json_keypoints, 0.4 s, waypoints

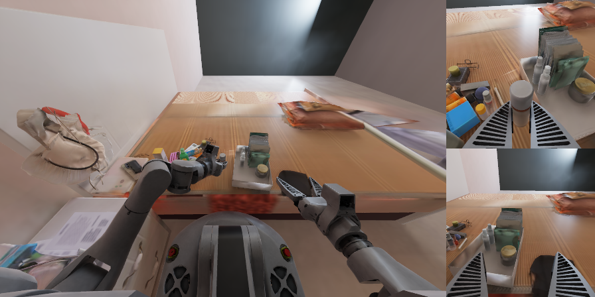R 336 -257 216, 93 0 -37, 1 -100 1, 119. L 501 31 140, 71 -34 -62, -42 -91 2, 30. Base. Camera 46 27 643, 75 0 -66, 0 -100 0
{"right": {"points": [224.3, -257.8, 259.8, 335.6, -188.0, 215.4, 336.3, -326.9, 216.2]}, "left": {"points": [416.4, 72.7, 213.9, 490.7, 8.8, 140.2, 511.9, 54.1, 139.3]}, "base": [0.0, 0.0, 0.000]}

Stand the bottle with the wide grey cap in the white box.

{"right": {"points": [224.3, -257.8, 259.8, 335.6, -188.1, 215.3, 336.3, -326.9, 216.1]}, "left": {"points": [447.7, 17.4, 214.4, 487.6, -71.1, 140.5, 522.1, -44.1, 139.8]}, "base": [0.0, 0.1, 0.000]}
